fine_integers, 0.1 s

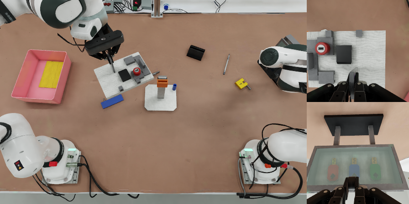R 454 -681 229, 37 -73 -57, 89 45 0, 15. L 323 204 408, -15 -8 -98, -45 89 0, 8. Camera -96 30 1036, 36 0 -93, 0 -100 0
45409,-68122,22910,11725,19175,-6194,1510,32342,20449,40824,6937,-28887,660,842

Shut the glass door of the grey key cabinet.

46231,-69640,23422,11833,19156,-6243,0,32328,20461,40835,6933,-28880,643,0
